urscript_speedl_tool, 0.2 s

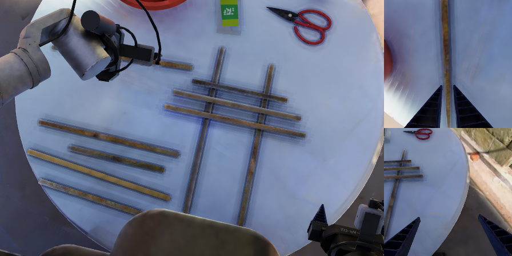R 316 1012 42, 15 71 69, 98 0 -21, 103. L -170 1097 407, 18 95 25, -15 28 -95, 21. Camera 1143, 0 98 21, 100 0 0

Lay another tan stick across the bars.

speedl(in_tool([0.000, 0.000, 0.000, 0.00, 0.00, 0.00]), a=5) # right
rq_move(1) # right
speedl(in_tool([-0.015, -0.002, 0.004, 0.00, 0.00, 0.00]), a=5) # left
rq_move(203) # left
